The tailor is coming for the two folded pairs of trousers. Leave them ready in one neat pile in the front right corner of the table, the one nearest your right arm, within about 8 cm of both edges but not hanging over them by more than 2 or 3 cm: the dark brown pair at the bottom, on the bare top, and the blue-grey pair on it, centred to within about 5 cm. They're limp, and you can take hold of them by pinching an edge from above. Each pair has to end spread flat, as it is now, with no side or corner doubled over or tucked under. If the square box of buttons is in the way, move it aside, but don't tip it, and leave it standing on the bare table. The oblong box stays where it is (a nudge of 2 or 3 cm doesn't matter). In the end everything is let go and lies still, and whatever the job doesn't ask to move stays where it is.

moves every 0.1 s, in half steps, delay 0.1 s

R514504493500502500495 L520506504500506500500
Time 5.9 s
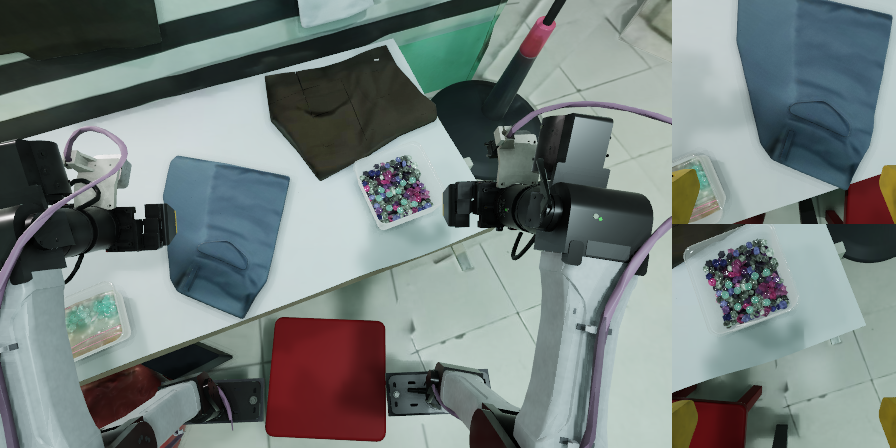C569 R554634313496588548600502504094 L417636307498590543600501503094

R530508486500504500495 L541512509500512502500
R550514474498506500489 L571524515502522502500
R561512464500506500492 L592528519504526503500
R571512455502504498485 L612530523505532503492
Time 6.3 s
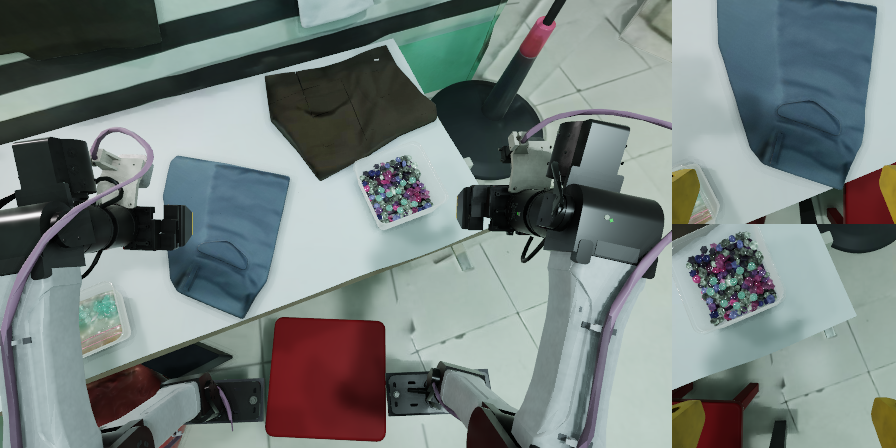C569 R562637311500589546600502496083 L427640309503591541600501491094

R578516449502502498488 L623528529509534506492
R585520446502502498482 L634532534509536506492
R589522447502500498488 L639536539509538506500
R583522452502498498483 L642544546507538506494
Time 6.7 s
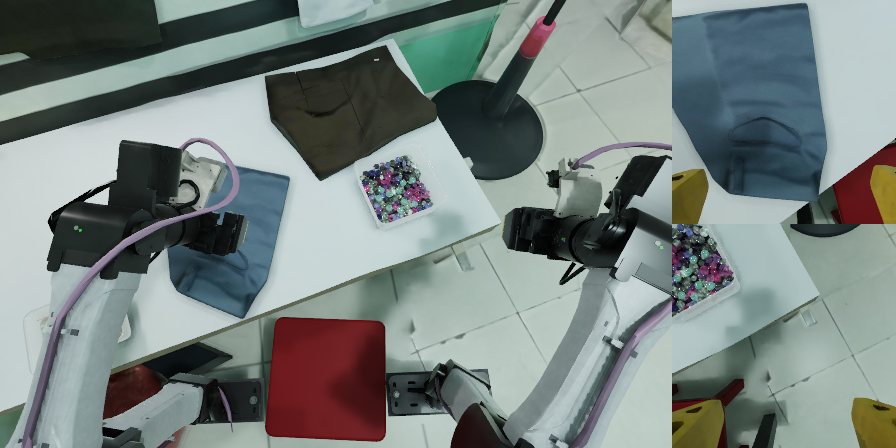C569 R579641301505589545599502486061 L450646312511590542594504466083

R576520457502496498489 L643548548507538506500
R562518468502492498488 L646548547507540504494
R552520474502492500493 L648544545509540504495
R536516483502492502493 L652540546509542504494
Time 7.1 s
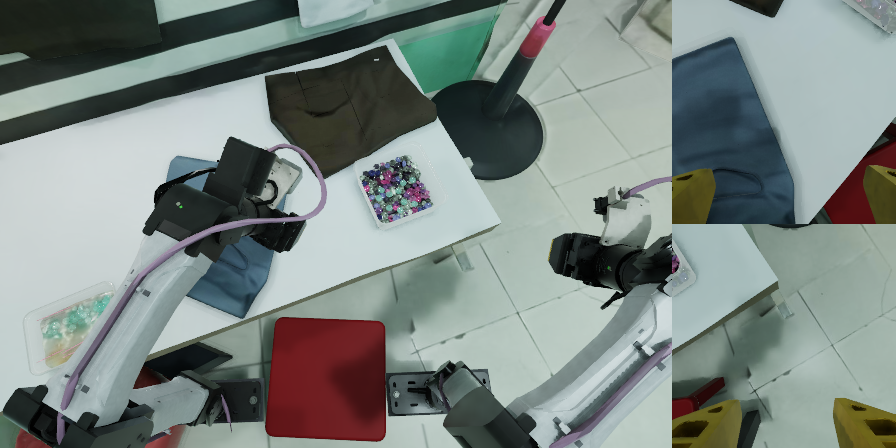C569 R592643293508589545598500481044 L474656318518591537583506444076

R525512489502492502500 L655532550512546502500
R509508496502492502500 L657526551514548501494
R500502500502492502500 L657528549512550500495
R493500503504494503500 L657532543510550502494
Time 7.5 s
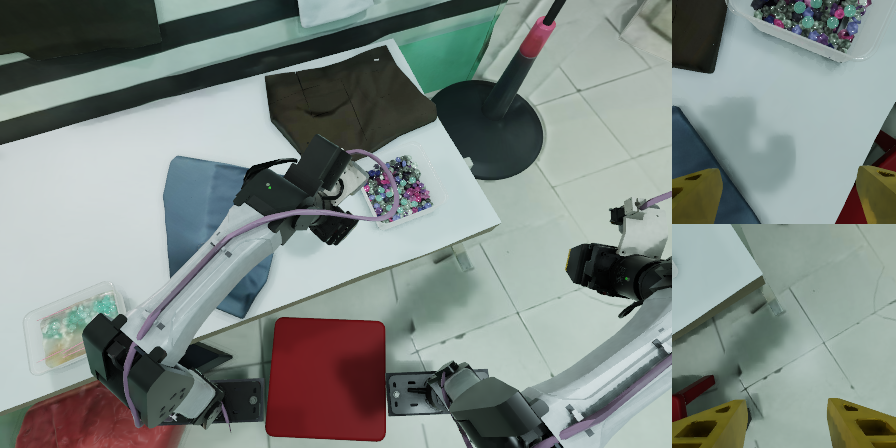C569 R596645292508589545598499482041 L499664325524591534567510426068

R493500503503494505500 L657536539510552502500
R493500503501496504500 L647540530508548502495
R494502501 L638542524505546503500
R494502501 L615544518504538503500
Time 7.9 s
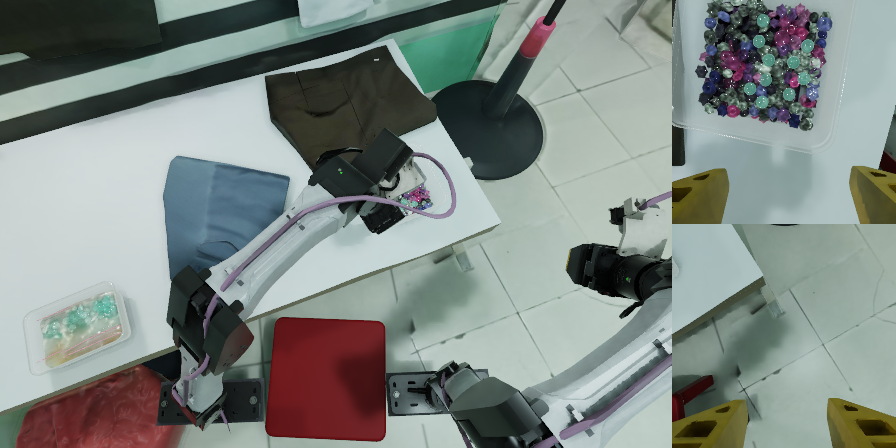C569 R596645292508589545599499483041 L523672332530590532548515413062

R494502501 L596546512500530502500
R494502501 L564548499497522504500
R493502503 L547544498495516503500
R494500501 L532534492495510503500
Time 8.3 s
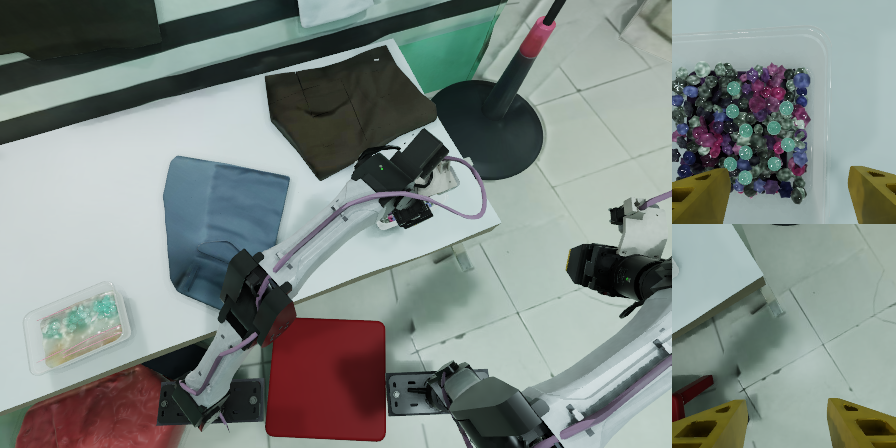C569 R596645292508589545599500484041 L536679335533590529537516409062

R494500501 L528524494498508502500
R494498501 L518516491498506502500
R494498499 L512510490498506502500
R494498499 L510506492
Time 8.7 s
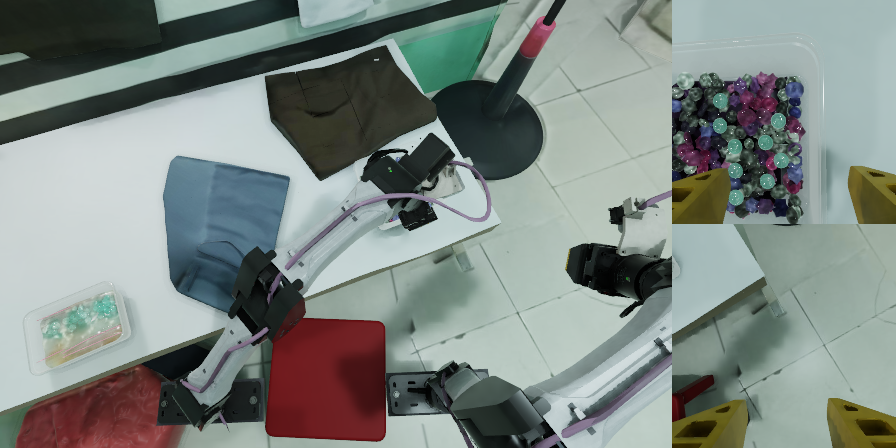C569 R596645292507589545599500484041 L538681335533590529536516408062

R494498499 L508506491
R492498498 L506508491
R492498498 L506510491
R494498499 L506510491
R494498499 L506510491
R494498499 L506510491
R494498499 L506510491
R494498499 L506510491
R496498499 L506508491
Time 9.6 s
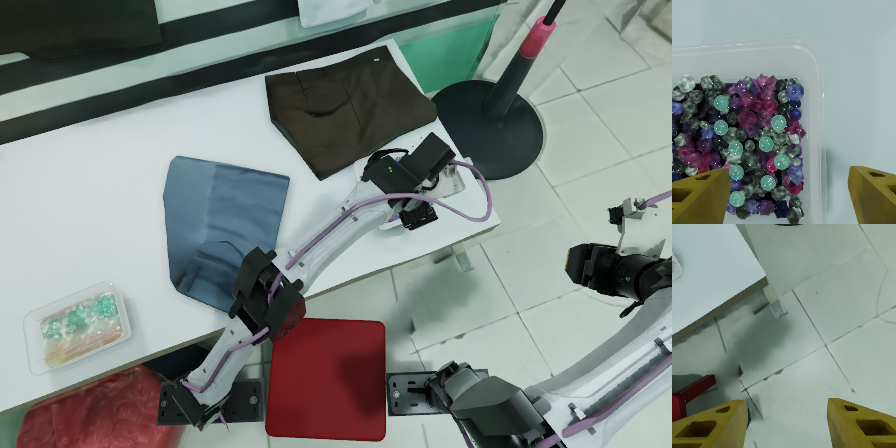C569 R596645292506589545599501484041 L539681335533590529535516408062

L506506493
L503502495
hold
hold
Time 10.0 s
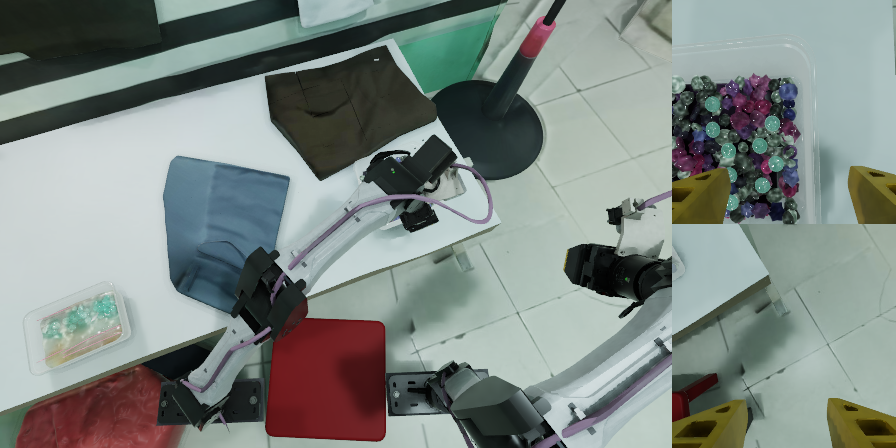C569 R595645292506589545599501485041 L539682334533590527534516407062

hold
L503504496
L503508495
L504518493
L504526491
L504532493500500498495
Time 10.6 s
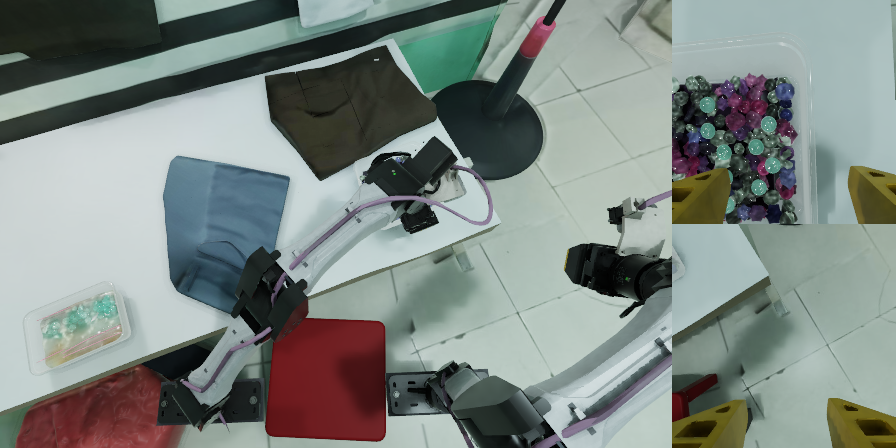C569 R596645292506589545599501485041 L539686333532591526533515407062

L505526497503498496495
L506518501504498493493
L509508504506498491495
L509500506506498491493
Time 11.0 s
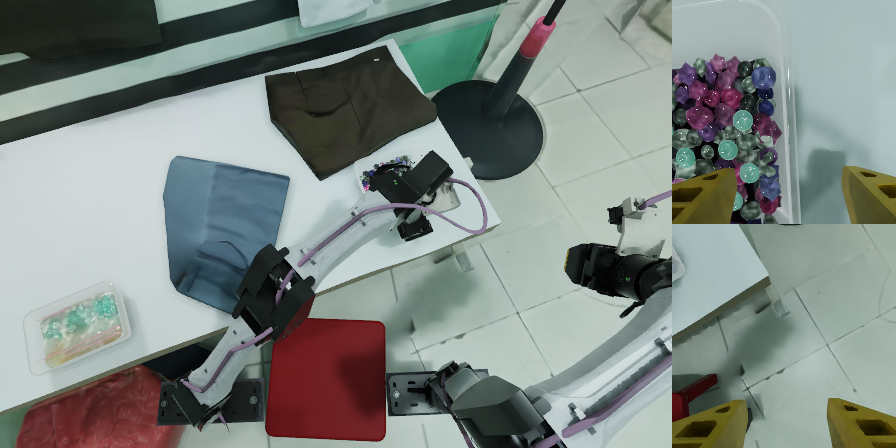C569 R596645292506589545599501485041 L539695332530592524532514406053

L509494506508498491495
L509488506506498491494
L507486504506498493500
L505478505506498493478
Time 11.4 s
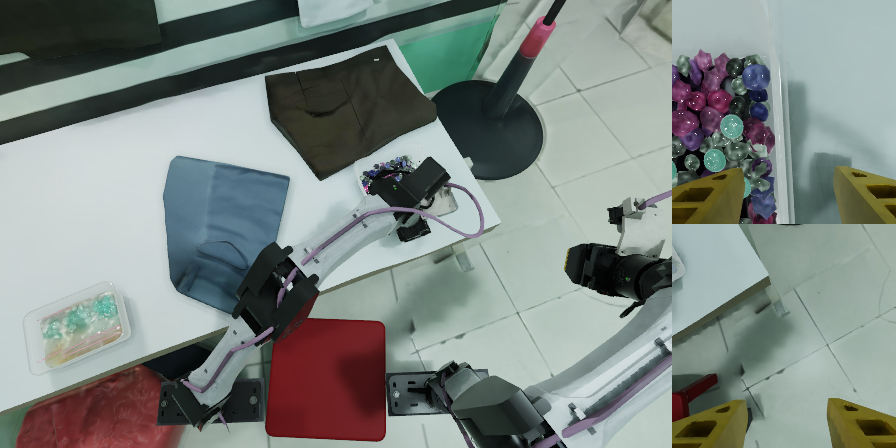C569 R596645292506589545599501485041 L539698332531592525533514406045

L505478503506498493480
L504480503503498495490
L502478500503498495500
L502476500503498495500
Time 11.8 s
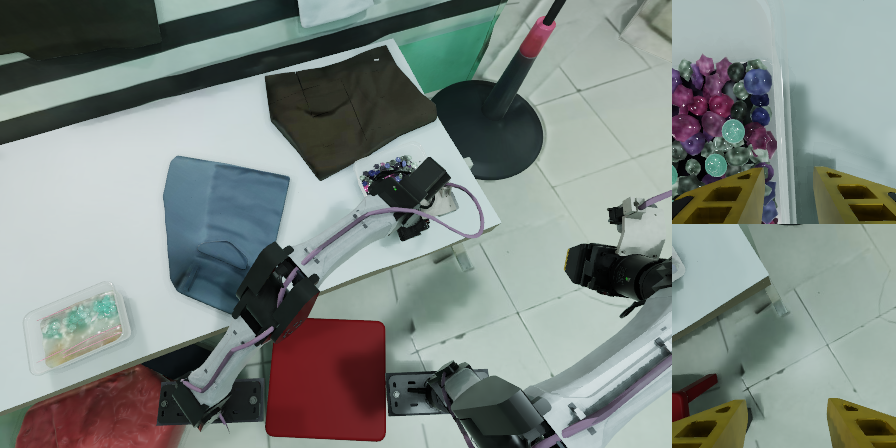C569 R596645292506589545599501485041 L539698332532592525533514407025

L502476500503498495500
L502476502503498495474
L502478500503498495474
L502476500503498495492
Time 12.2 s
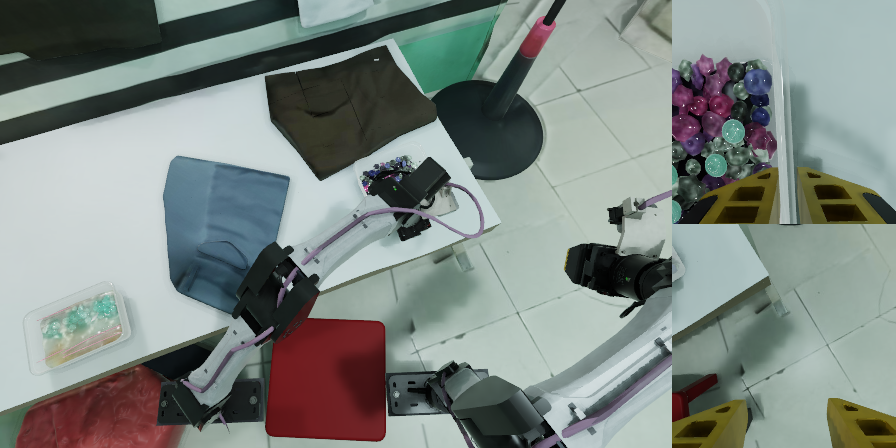C569 R596645292506589545599501485041 L540698332532591525533514407003

L500478502505498495500
L502478502505498495500
L502478502505498495500
L502478502505498497498
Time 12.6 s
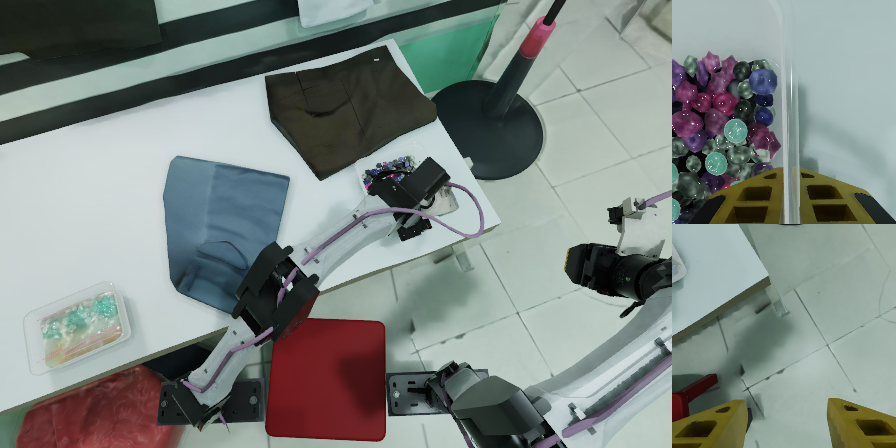C569 R596645292506589545599501485041 L540698332532591525533514407003

L500478502
L500478502
L502478502505498497498
L502478502505498497498
L502478502505498497498
L502478502505498497498
L502476502505498497498
L500478502
L500478502
L502478502
L502478500
L500478502
L500478502
L500478502
L502478500
L500478502
L502480502
L502478502
L502478502
L502478502
L502478502
L502478502
L502478502
L502478502
L502468502505498497498
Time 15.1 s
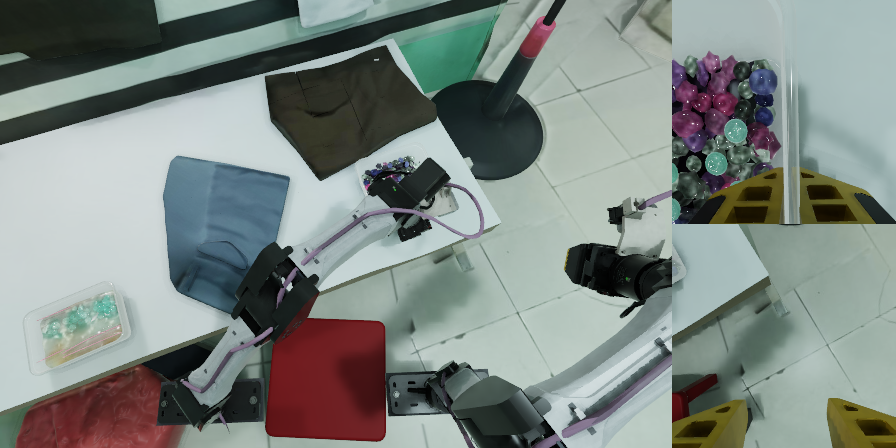C569 R596645292506589545599501485041 L539698332532591525533514407003

L501458504507498497498
L499440504509498498498
L498424508513500499498
L498400512517500497498
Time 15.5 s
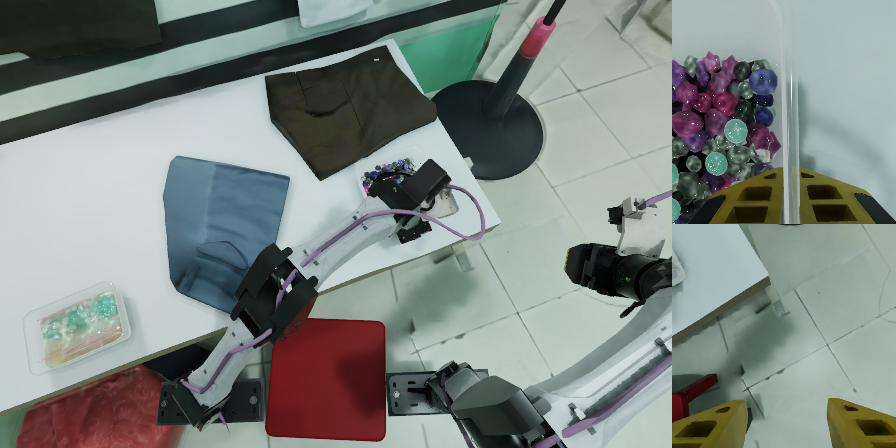C569 R596645292506589545599501485041 L538697329530593523533513406003

L500380520523498497498
L499364526527498495498
L494358527530498494498
L478368526527498495498
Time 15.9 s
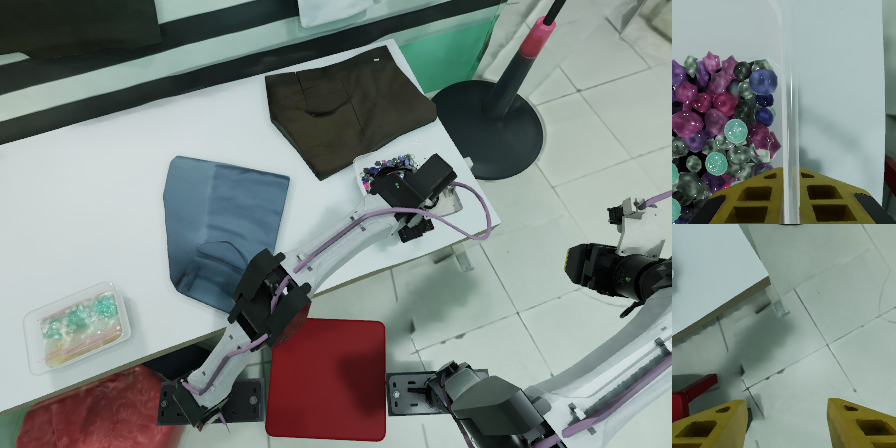C569 R596645292506589545599501485041 L538686329529592526533516407003

L465382523527498499498
L442404523524496501498
L424422523522496501498
L402444521518496500498
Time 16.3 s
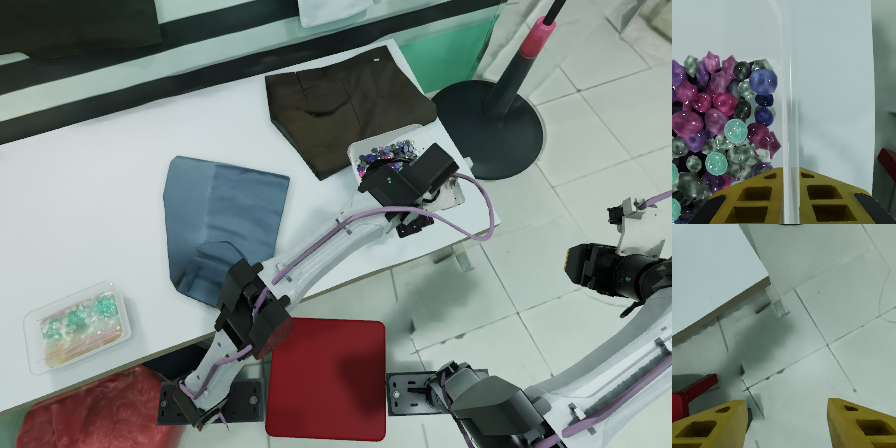C569 R596645292506589545599501485041 L532674326528591530532521408003

L389454532519492498498
L386462540522492494498
L391462541522494492498
L397462536522498490498
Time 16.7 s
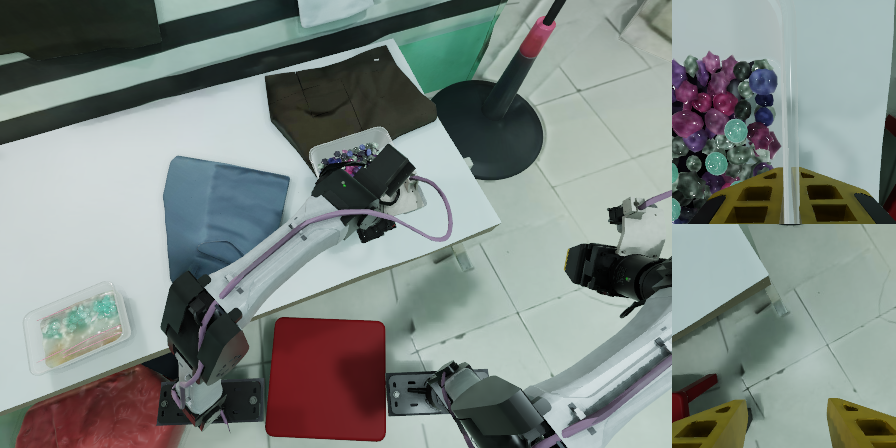C569 R596645292506589545599501485041 L510674325523592531536521409003

L403462535520500490498
L401464533520500490498
L399468532520500490498
L398470530520500492498
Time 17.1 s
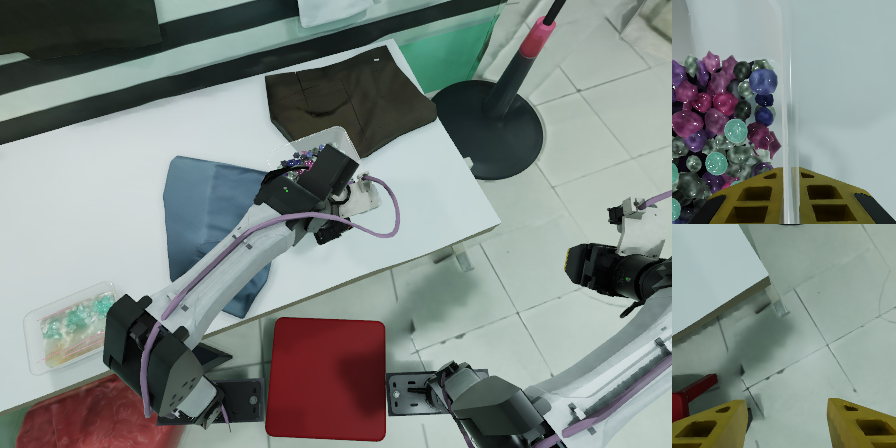C569 R596645292506589545599501485041 L491673324523591533540522411003

L398472528518500493498
L398472530518502493498
L398474528518504493498
L395476525517504495498
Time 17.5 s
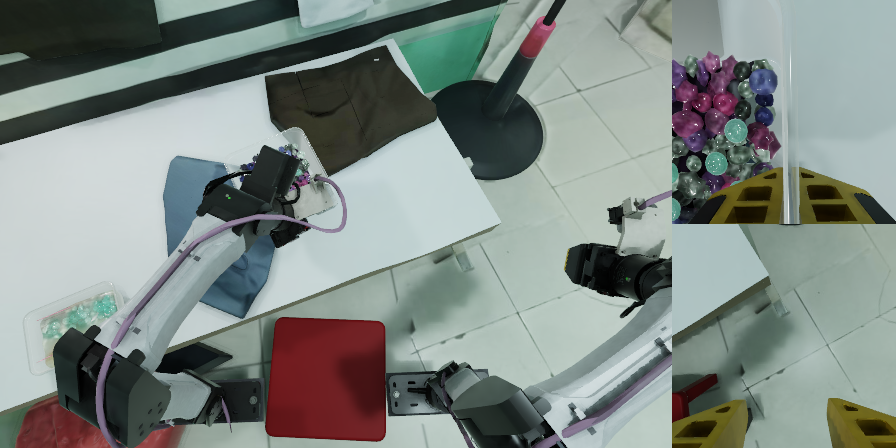C569 R596645292506589545599501485041 L472672324523591535545522413003

L395478525519504496498
L395480523517506497498
L396480521517506497498
L394482521517508497498
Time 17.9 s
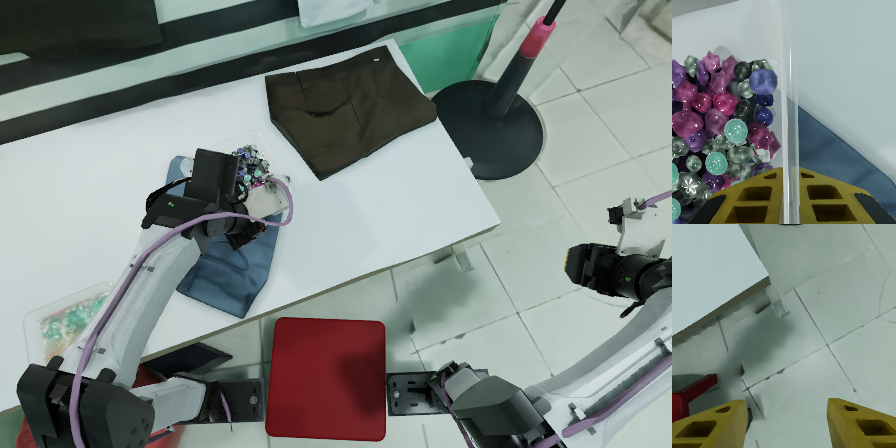C569 R596645292506589545599501485041 L453672324522590537549523416003

L392484517515508499498
L393484515513510499498
L393484513513510499498
L393484513513510499498
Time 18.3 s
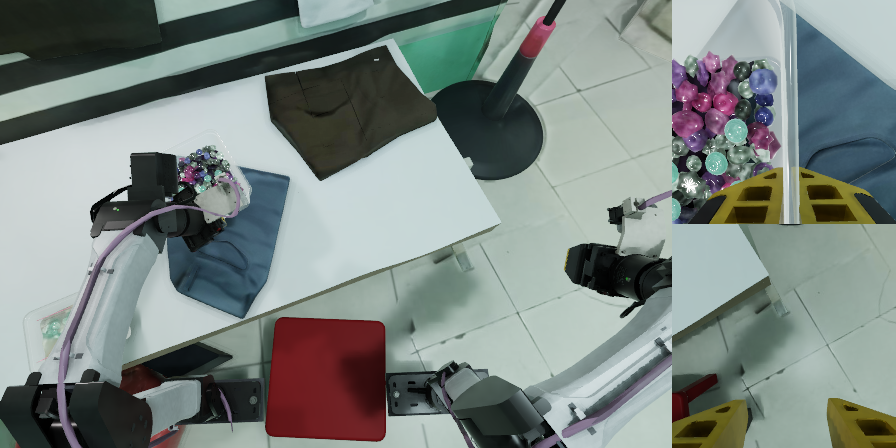C569 R596645292506589545599501485041 L433672323520590539552524418003

L393484515513512499498
L392484518513512499498
L391484524515512497498
L388484526515512497498
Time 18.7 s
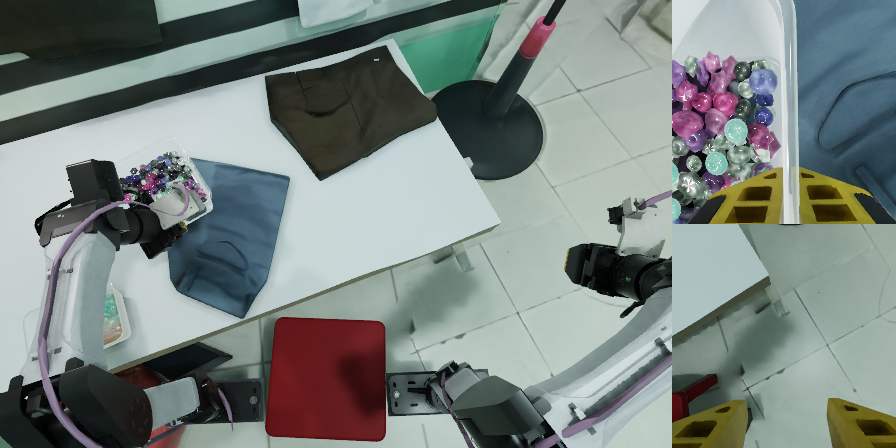C569 R596645292506589545599501485041 L414672320519590539555523420003

L389486524515512497498
L389486524515512497498
L389486524515510497498
L392490520513510497498
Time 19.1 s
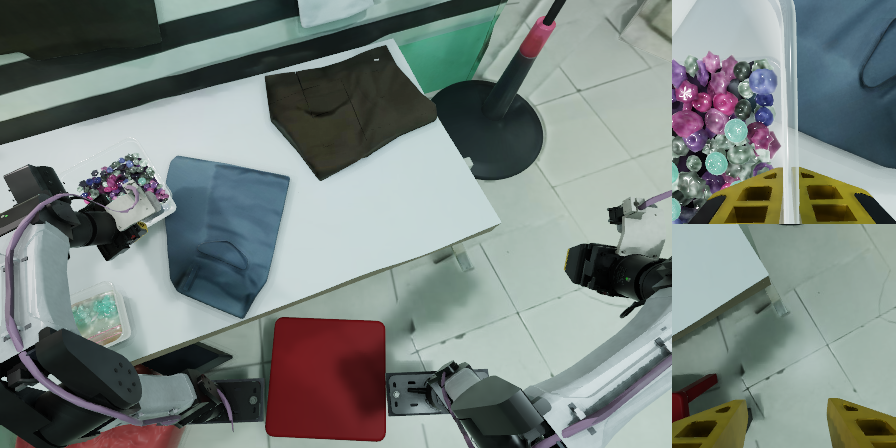C569 R596645292506589545599501485041 L395673320517590539556524421003

L392492520513510495498
L404502519513510495498
L413512517513510495498
L436528515512510492498
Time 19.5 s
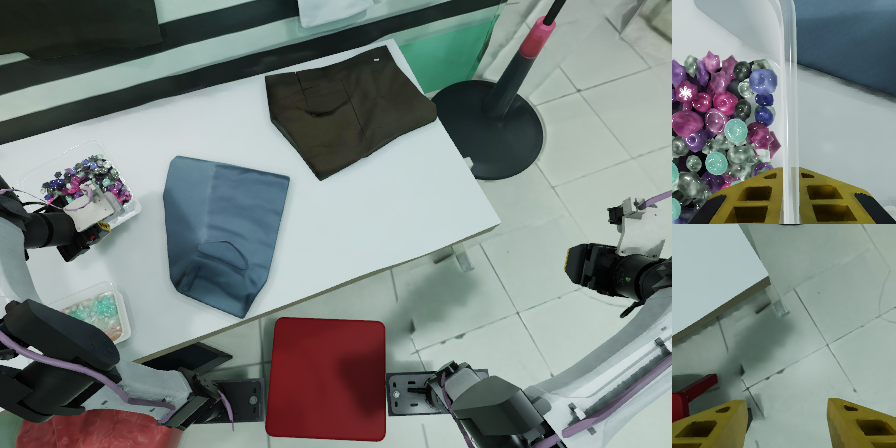C569 R596645292506589545599501485041 L377674320516590540557524422003

L449538518512508492498
L465550521512508490498
L470554525514508493498
L476558526512506492498
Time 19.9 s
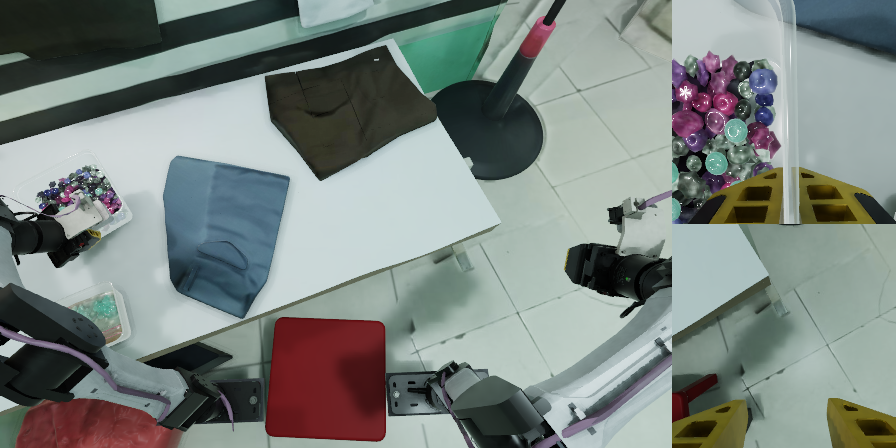C569 R596645292506589545599501485041 L371682319518591537557521420003

L483562523510506490498
L488560520509504488498
L488556518509504488498
L490548516506504489498
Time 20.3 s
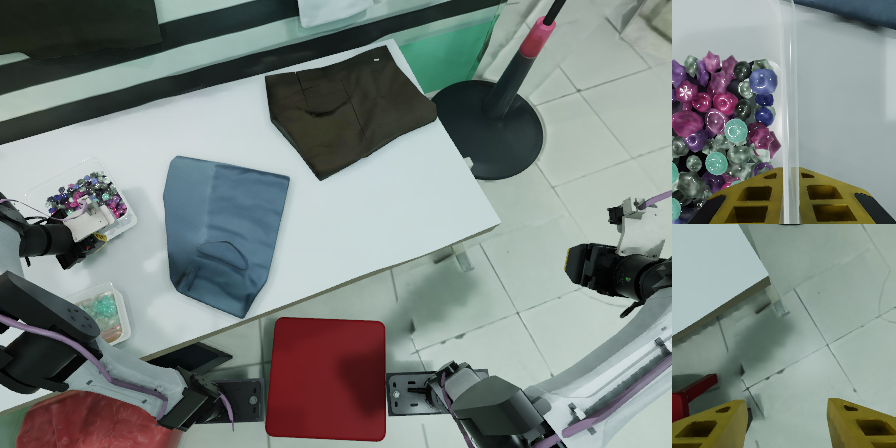C569 R596645292506589545599501485041 L370691320520591535557518420003

L492542517506504489498
L495536515506504489498
L495532515506504489498
L495526515506504489498
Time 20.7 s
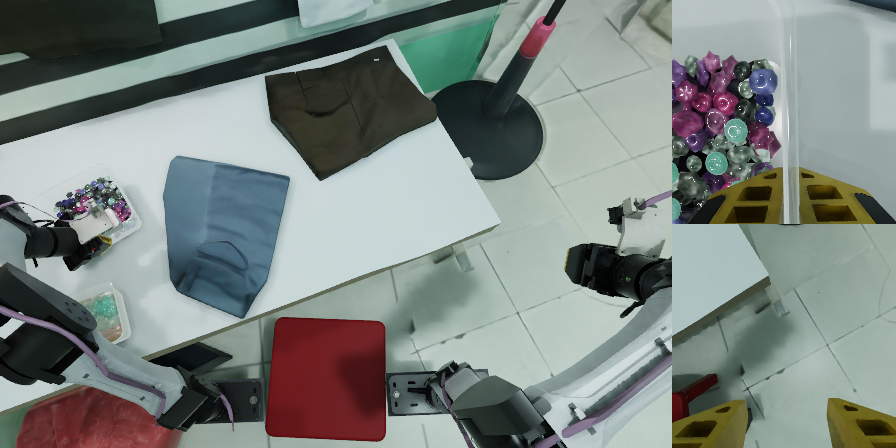C569 R596645292506589545599501485041 L370696320522592533557516419003

L495520515508504491498
L495512515510502492498
L495508515510502492498
L495508513510502492498
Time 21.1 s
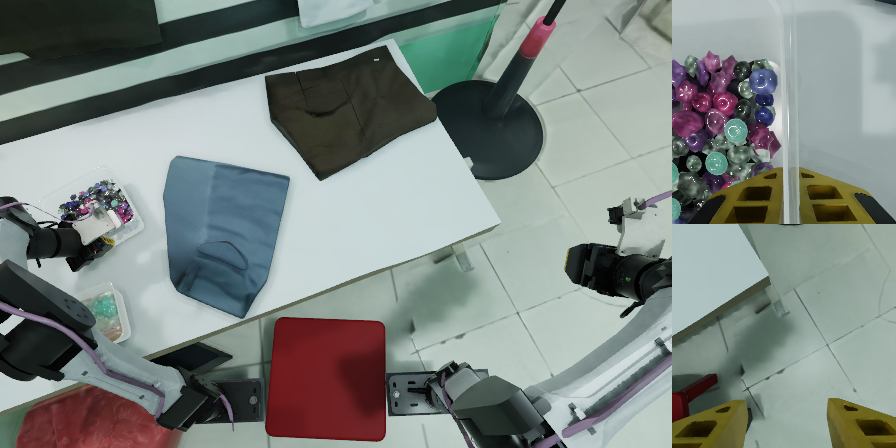C569 R596645292506589545599501485041 L370697320523592533557515419003

L497508514508502491498
L497508514508502491498
L497508514508502491498
L497508514510502492498
L497508514508502491498
L495508513507502493498
L496506511507502493498
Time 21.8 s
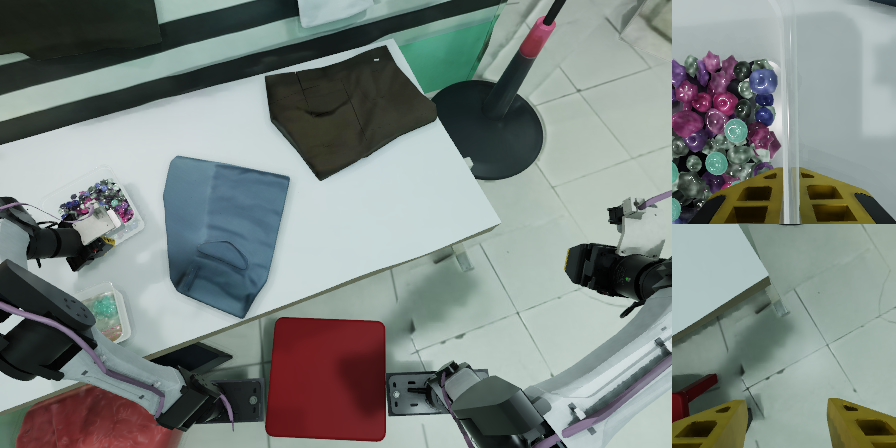C569 R596645292506589545599501485041 L370698320524591533557515419003

L496506511507502493498
L496506511507502495498
L496506511507502495498
L496506511507502495498
L496506511507502493498
L496506511507502495498
L496506509507502495498
L498506510507502495498
L498506510507502495498
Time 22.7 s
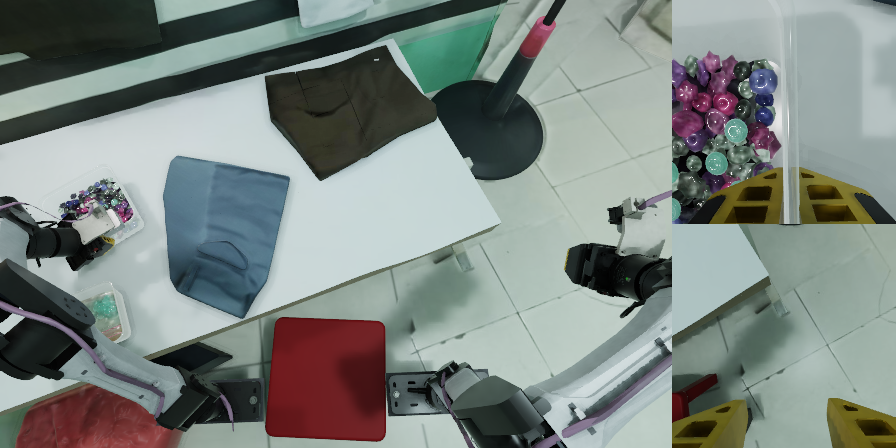C569 R596645292506589545599501485041 L369698321524591534557515419003

L498506510507502495498
L498506508507502495498
L498506508507502495498
L498506508505502495498
L498508508505502495498
L498508508505502495498
L498508508505502495498
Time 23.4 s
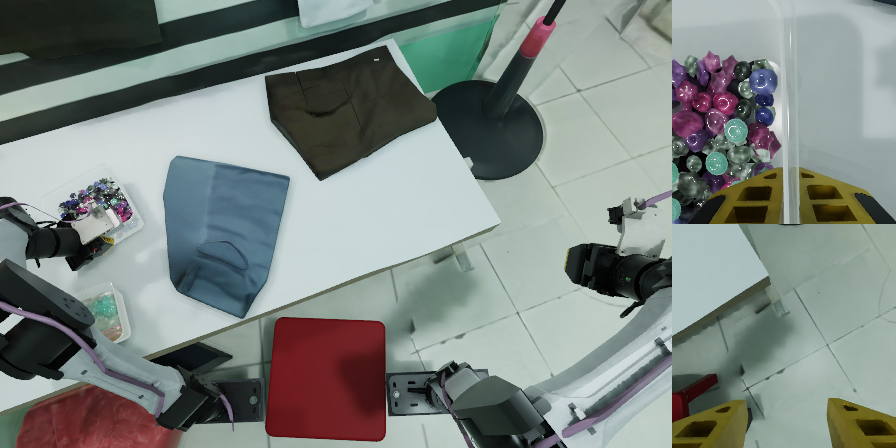C569 R596645292506589545599501485041 L369697321524591534557516419003

L501508506505502495498
L501506506505502495514
L501506506503502495506
L501504504503502495510
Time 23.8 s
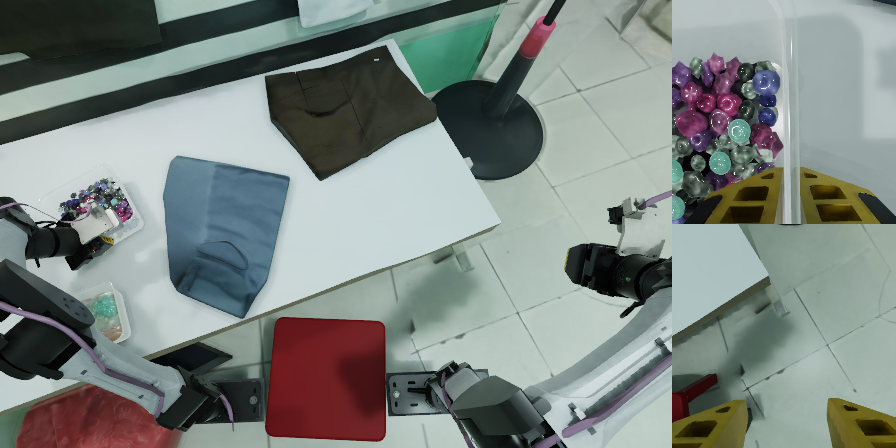C569 R596645292506589545599501485041 L368697323523590537556519419011

L503506496497500493500
L506500491495498493516
L507494487493498493511
L510476484491498492513
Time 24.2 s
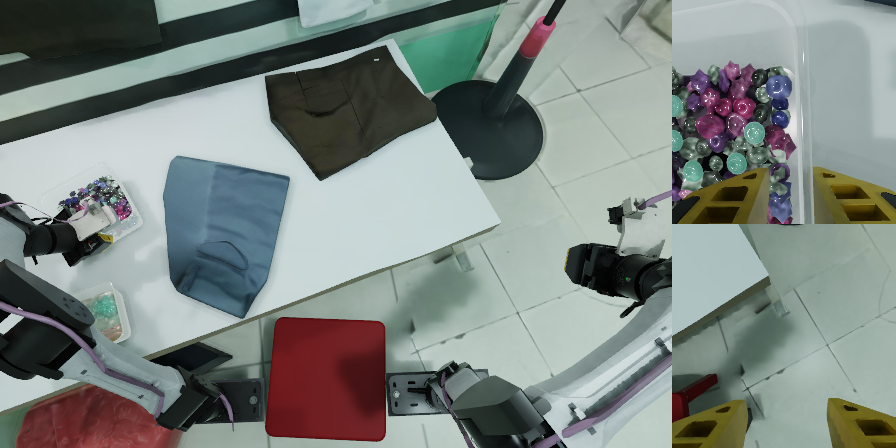C569 R596645292506589545599501485041 L367695324523589540555522419026

L515458479489498492508
L524436474489498492508
L532418472489498492500
L550410478489498492500
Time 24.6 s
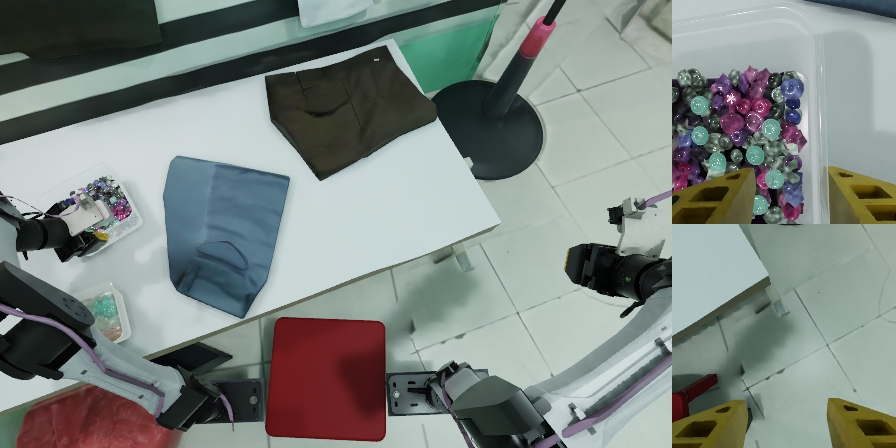C569 R596645292506589545599501485041 L367688325523589540555522419037

L565410483488498489500
L597436496486498487500
L623460507483500484500
L650486517481500484500
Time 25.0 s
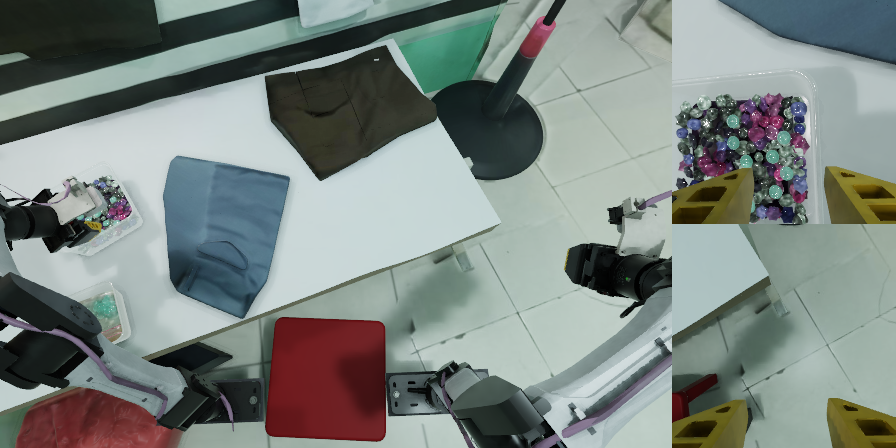C569 R596645292506589545599501485041 L376675328523588541552524418037

L659506521479496483500
L662520525479494483500
L655524532480492488500
L650526537483490492500
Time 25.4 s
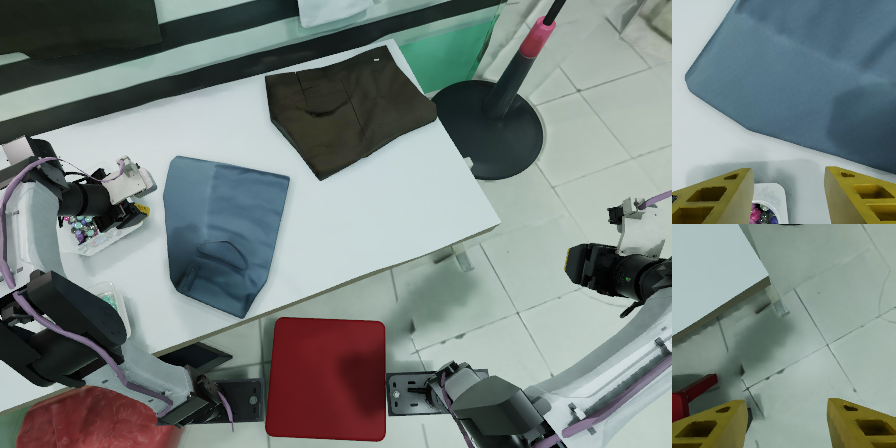C569 R596645292506589545599501485041 L403675336533588535548516414037

L647526539483488494500
L643524540484488497500
L640524543484486497500
L638532545482486496500
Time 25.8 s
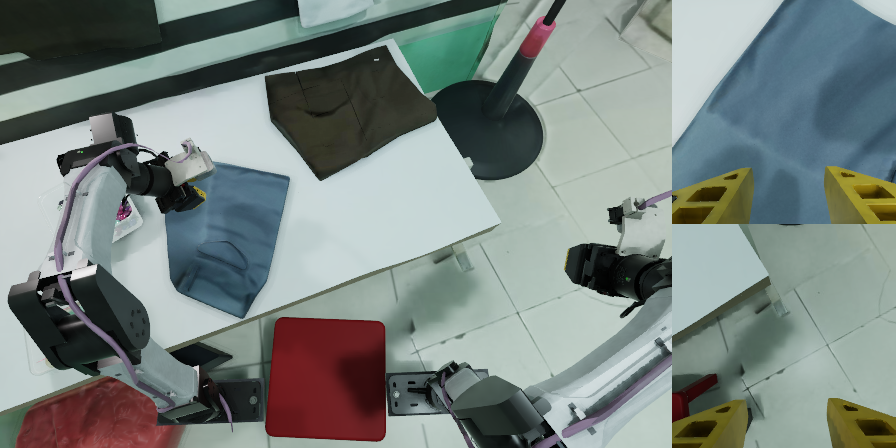C569 R596645292506589545599501485041 L430676344538587532545512412037

L635540550482486498500
L633544556482486498500
L633542556482488500500
L631542556484488501500
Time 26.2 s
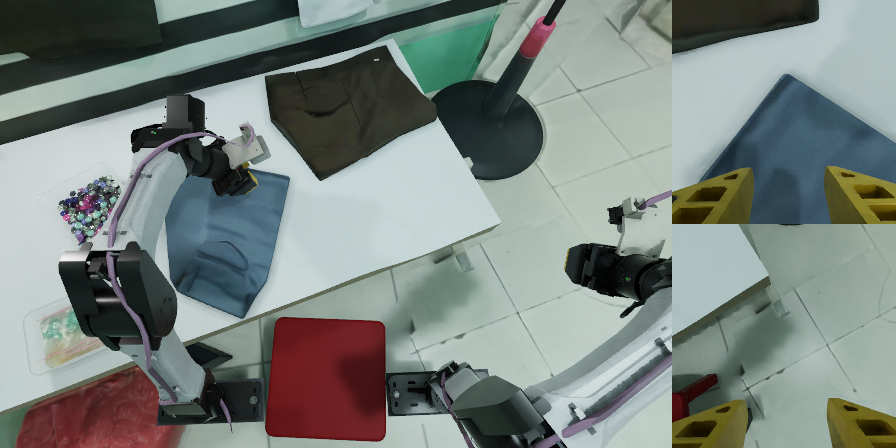C569 R596645292506589545599501485041 L456679354542586527544507410037

L630542553484488501500
L617550545483488503500
L610556539483488505500
L586566528482488507500
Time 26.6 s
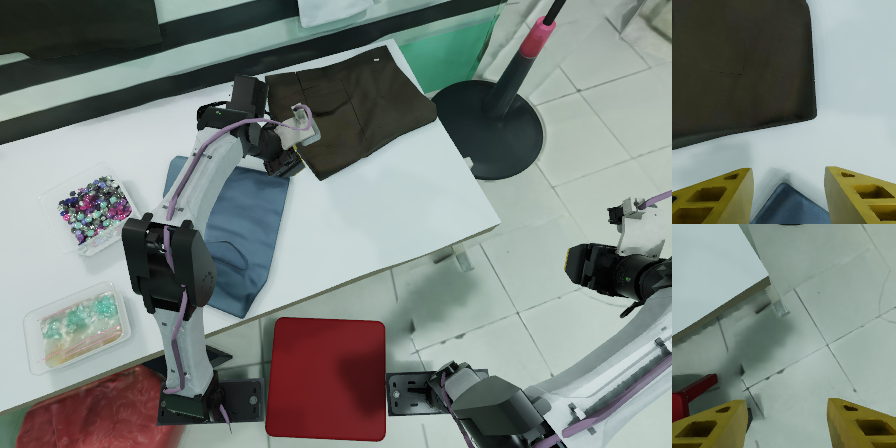C569 R596645292506589545599501485041 L480682365546585526542505409037

L570572519482488509500
L543574509481486510500
L527572506483488511500
L513562499485488511500
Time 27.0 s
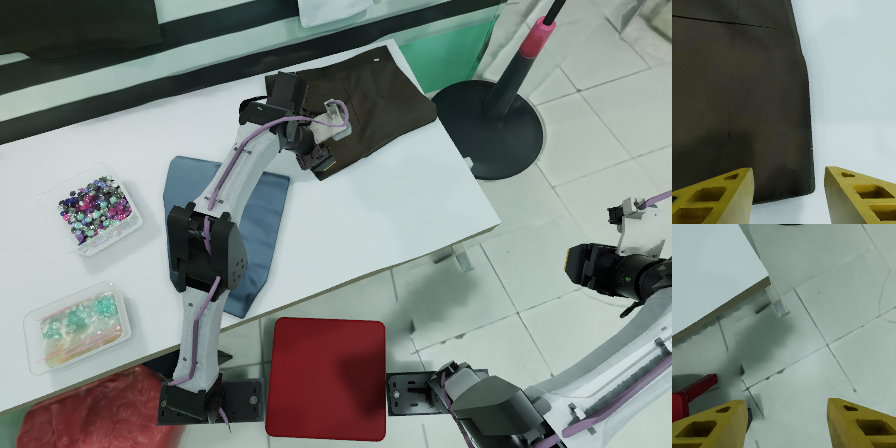C569 R596645292506589545599501485041 L492688369547585524543502410037

L503556496487490512500
L495544493488490510500
L493538494490492510500
L491534492490492510500
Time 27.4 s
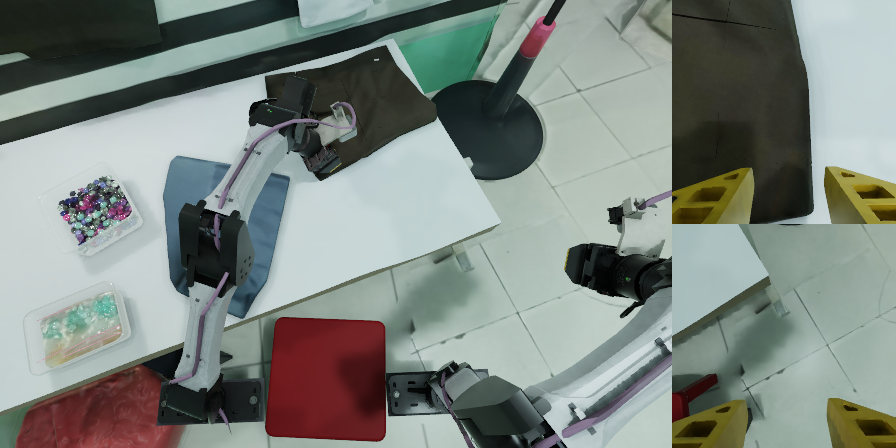C569 R596645292506589545599501485041 L494691370547585523544501410037

L491534492490492510500
L490536490490492510500
L490538490490492510500
L490538490490492510500
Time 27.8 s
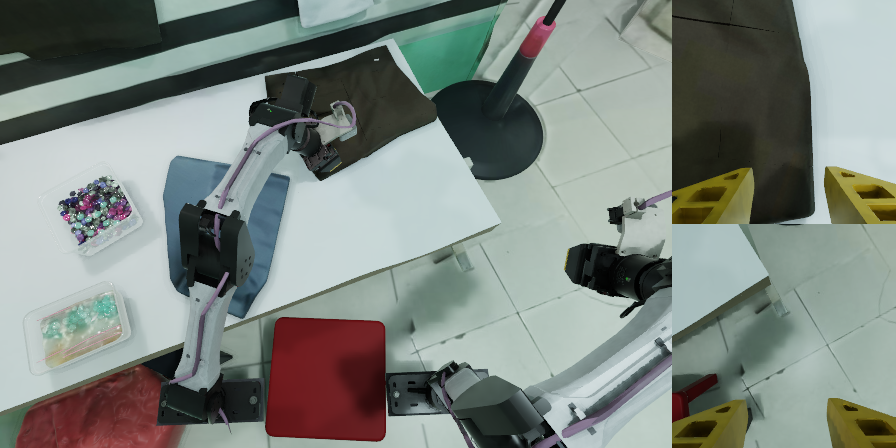C569 R596645292506589545599501485041 L494691370547585524544501410037

L490538490490494510500
L490538490489494512500
L490538490490494510500
L490538490490494510500
L490538490489494512500
L490538490489494512500
L490538490490494510500
L490538488490494510500
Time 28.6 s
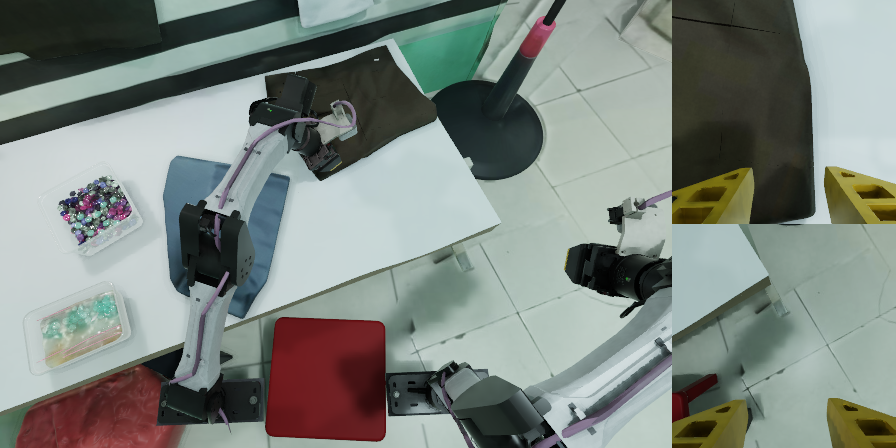C569 R596645292506589545599501485041 L494691370547585524544501410037

L490538488489494512500
L490538488489494512500
L490538488489494512500
L490538488489494512500
L490538488489494512500
L492534490490494510500
L493524493493496507500
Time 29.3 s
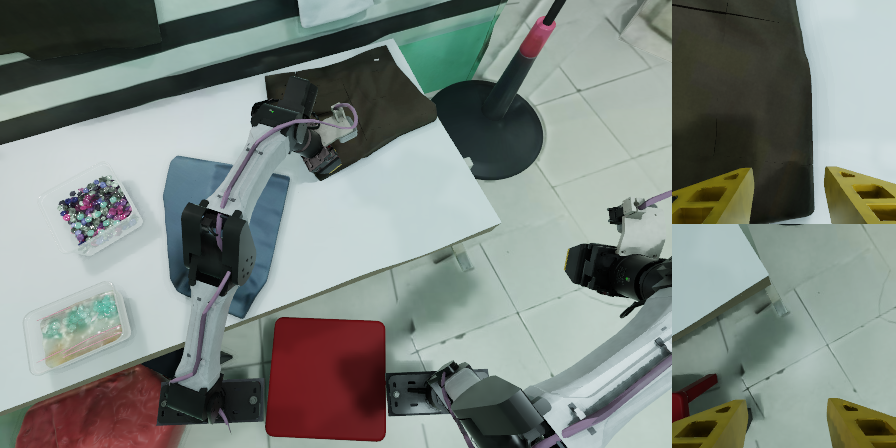C569 R596645292506589545599501485041 L493694369543587522545500411037

L495508497
L496498499
L498496502
L498496502
